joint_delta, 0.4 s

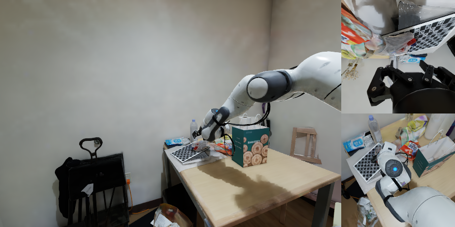R joints -16 52 -4 -88 -7 184 12, 815 -276 164, 64 -26 -72, 35 94 -2, 88. Camera 168 479 520, 80 -58 -15, -59 -81 -4

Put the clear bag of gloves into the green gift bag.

R471671502676468595460500
